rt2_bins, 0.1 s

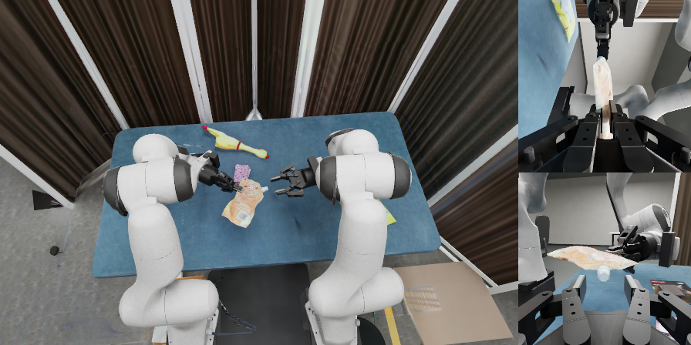R 417 -80 175, -22 98 -1, 98 22 0, 45. L 406 65 181, -50 -87 0, 0 -1 100, 7. Camera -112 22 1262, 48 -3 -88, -6 -100 0

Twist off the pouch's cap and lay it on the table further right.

0 127 131 128 128 128 128 119 128 128 128 128 128 128 255
